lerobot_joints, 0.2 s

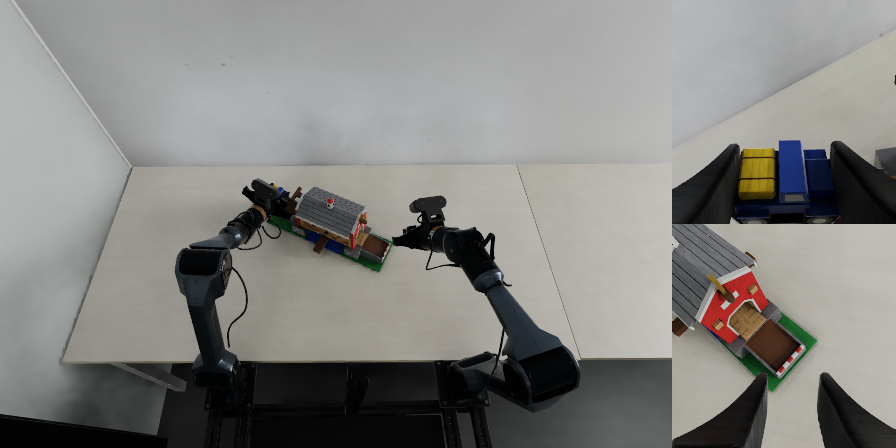R joints 18 71 -56 10 41 1, 317 -175 244, 60 26 -76, 24 -96 -14, 30. L joints -5 119 -64 34 -30 -9, 540 198 124, 87 -33 -37, -44 -86 -25, 51. Camera -170 17 1070, 53 0 -85, -1 -100 -1
{"right_j1.pos": 18.4, "right_j2.pos": 71.4, "right_j3.pos": -56.3, "right_j4.pos": 9.7, "right_j5.pos": 40.8, "right_j6.pos": 1.0, "right_grip.pos": 30, "left_j1.pos": -4.7, "left_j2.pos": 118.6, "left_j3.pos": -64.4, "left_j4.pos": 33.7, "left_j5.pos": -30.3, "left_j6.pos": -9.1, "left_grip.pos": 52}

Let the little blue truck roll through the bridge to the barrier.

{"right_j1.pos": 18.4, "right_j2.pos": 71.4, "right_j3.pos": -56.3, "right_j4.pos": 9.7, "right_j5.pos": 40.8, "right_j6.pos": 1.0, "right_grip.pos": 30, "left_j1.pos": -5.4, "left_j2.pos": 119.6, "left_j3.pos": -64.1, "left_j4.pos": 30.6, "left_j5.pos": -31.0, "left_j6.pos": -5.4, "left_grip.pos": 11}
